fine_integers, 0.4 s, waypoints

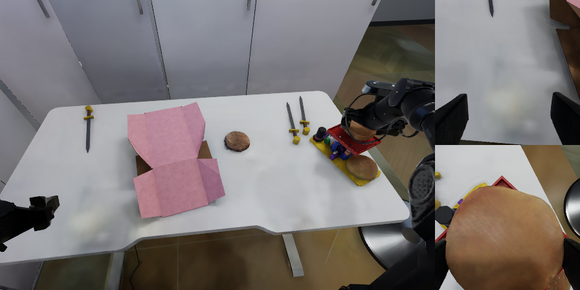R 428 -466 141, 46 -19 -87, -38 -93 0, 91. L 197 325 216, 71 9 -70, 12 -99 -1, 70. Camera -15 -10 607, 65 -5 -76, -7 -100 0
42843,-46636,14081,28846,-5605,7734,9050,19688,32469,21603,-28465,-1680,-11899,6958

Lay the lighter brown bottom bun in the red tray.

42899,-46579,12371,28899,-5627,7752,8594,19671,32474,21586,-28467,-1652,-11874,7014
